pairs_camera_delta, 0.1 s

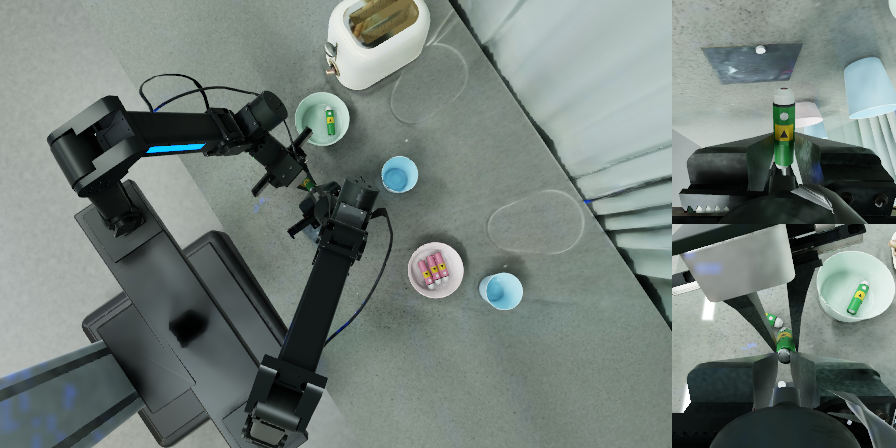R -43 -64 984, -33 -42 85, 82 -57 4, 10. L -57 -82 1013, 66 54 53, 67 -74 -9, 17. Camera 1131, 0 -6 -100

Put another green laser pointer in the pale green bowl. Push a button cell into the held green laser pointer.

R: position x=-2 y=-2 z=+3 rotation rx=-0.6 ry=+0.1 rz=+0.0 grip=-10 | L: position x=+0 y=+0 z=+0 rotation rx=+0.1 ry=+0.1 rz=+0.0 grip=-17
